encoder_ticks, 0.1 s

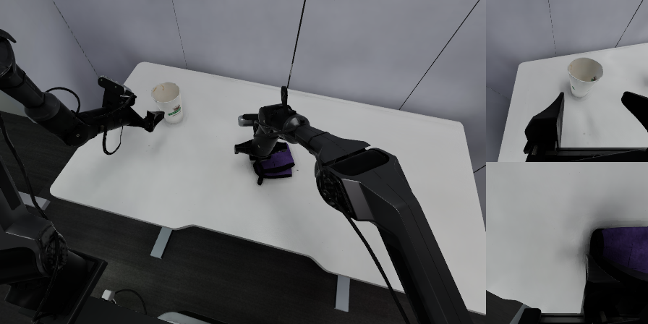R joints 38 159 -124 7 50 11, 413 47 25, 6 19 -98, 40 -91 -15, 8. L joints 27 126 -45 47 -52 -11, 434 376 130, 83 -22 -52, -26 -97 1, 99. Camera 13 -22 685, 49 13 -86, 26 -97 0
2485,3858,636,2130,2613,2168,8,2352,3484,1532,2578,1454,1921,99

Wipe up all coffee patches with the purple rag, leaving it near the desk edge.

2584,3800,721,2003,2562,2258,0,2352,3484,1532,2578,1454,1921,100
